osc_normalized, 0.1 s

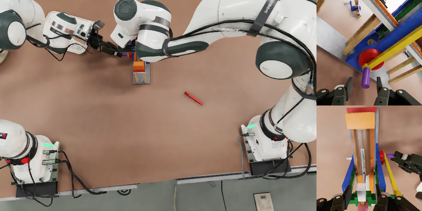R 423 19 221, 37 -4 -93, 7 100 -1, 47. L 455 121 46, -41 -84 -35, -71 5 71, 46. Camera -210 -24 1088, 33 -2 -94, -9 -100 -1

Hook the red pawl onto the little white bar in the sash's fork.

[-0.002, 0.007, 0.024, 0.000, 0.000, 0.000, -0.04, 0.005, 0.016, 0.008, 0.000, 0.000, 0.000, -0.04]
